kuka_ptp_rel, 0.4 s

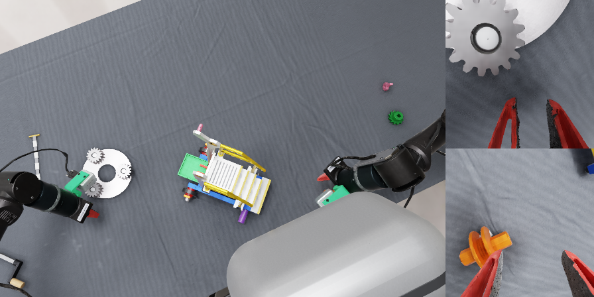R joints 10 118 -18 -41 -83 -7, 195 -212 104, 11 25 -96, 95 27 18, 49. L joints -22 130 -97 -8 79 17, 403 358 40, -29 -21 -94, -70 -62 35, 20. Camera 217 68 923, 21 -10 -97, -44 -90 0

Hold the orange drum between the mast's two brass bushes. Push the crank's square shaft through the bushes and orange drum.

R: PTP_REL {A1 0.62, A2 -0.22, A3 -0.02, A4 1.46, A5 -0.44, A6 -1.47}
R: GRIP(49.0)
L: PTP_REL {A1 -0.05, A2 -0.58, A3 0.80, A4 0.91, A5 -0.04, A6 -1.93}
